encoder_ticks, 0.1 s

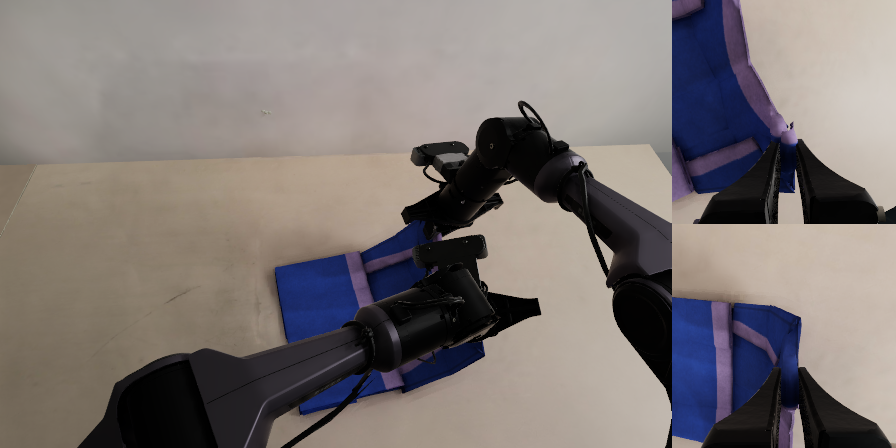R joints 7 116 -96 11 64 -5, 426 -153 127, 13 21 -97, 26 -95 -17, 12. L joints -67 123 -105 11 48 -68, 265 -176 137, 33 -38 -86, -9 -92 37, 12. Camera 9 28 704, 60 -3 -80, -5 -100 0
2128,3371,955,2175,2775,1992,12,1288,3444,852,2175,2589,1279,12

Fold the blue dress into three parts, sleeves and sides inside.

2142,3344,930,2227,2786,2115,8,1284,3360,947,2229,2557,1214,9
